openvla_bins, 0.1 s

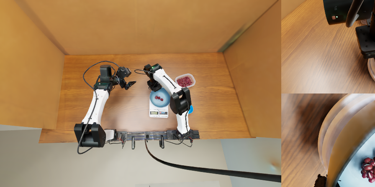R 109 -29 865, 11 46 88, 55 71 -44, 5. L -66 -114 733, 76 -29 59, 51 82 -26, 95. Camera 898, -1 -33 -95

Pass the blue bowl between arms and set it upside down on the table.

127 125 121 131 126 129 0 128 128 128 128 128 128 254
